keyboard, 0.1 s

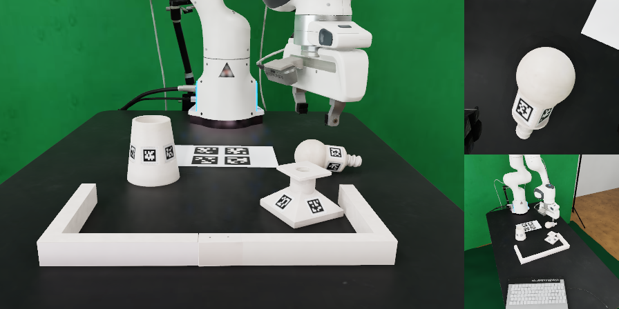R 144 159 744, 0 100 0, -38 0 93, 80. Camera 265, 1 30 95, 100 -2 0

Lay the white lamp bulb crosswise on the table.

> f7 s1 e1
